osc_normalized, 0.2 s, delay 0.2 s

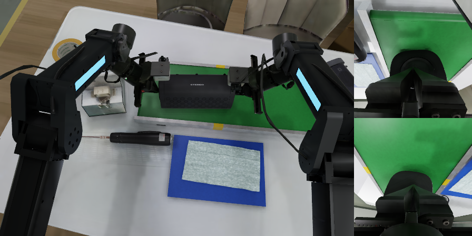R 545 -145 90, 8 53 -85, -99 -6 -13, 0. L 528 100 92, 4 -53 -85, 100 5 2, 1. Camera 141 3 760, 41 3 -91, 9 -100 0

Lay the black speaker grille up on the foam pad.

[-0.120, -0.092, 0.021, 0.013, -0.187, -0.028, 1.00, -0.104, -0.074, 0.028, -0.001, -0.199, -0.018, 1.00]
